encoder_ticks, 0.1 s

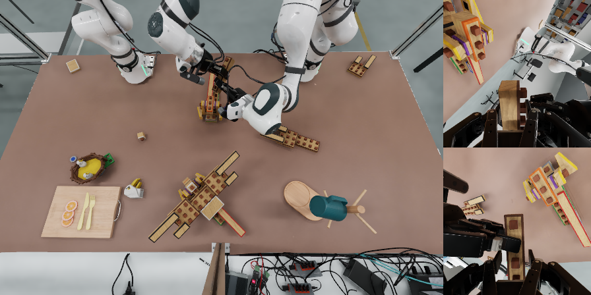R joints 19 -4 40 -132 53 143 56, 239 21 282, -17 56 -81, -62 -70 -36, 54. L joints -72 34 41 -108 -82 72 16, 263 8 266, -80 -57 -22, 18 -56 81, 44. Camera 827 28 939, -34 -2 -94, 0 100 -2
2264,1998,2506,550,2649,3677,2688,54,1226,2432,2515,824,1119,2869,2234,44

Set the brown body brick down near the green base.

2265,1996,2505,548,2644,3676,2690,53,1226,2432,2515,824,1119,2869,2234,4
